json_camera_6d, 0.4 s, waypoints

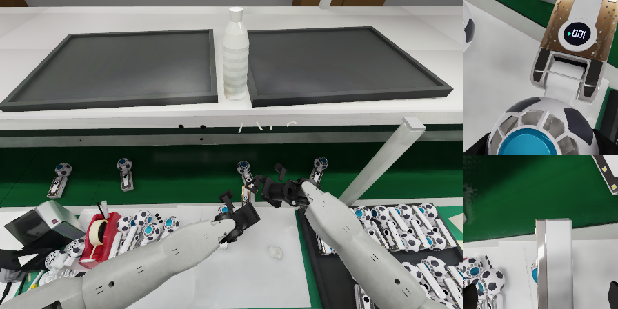R 91 138 781, -61 12 78, 70 54 46, 89. L 54 225 750, 33 14 93, 80 -57 -19, 64. Base. Camera 862, 0 -63 -78
{"right": {"position": [0.091, 0.138, 0.781], "rotation": [0.369, -0.830, 0.419, 0.701, 0.544, 0.461], "gripper": 0.089}, "left": {"position": [0.054, 0.225, 0.750], "rotation": [-0.500, -0.812, 0.300, 0.802, -0.565, -0.195], "gripper": 0.064}, "base": [0.000, 0.000, 0.000]}

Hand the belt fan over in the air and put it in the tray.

{"right": {"position": [0.091, 0.138, 0.781], "rotation": [0.368, -0.830, 0.419, 0.701, 0.544, 0.460], "gripper": 0.089}, "left": {"position": [0.054, 0.225, 0.750], "rotation": [-0.499, -0.812, 0.302, 0.802, -0.565, -0.194], "gripper": 0.023}, "base": [-0.005, -0.020, 0.000]}
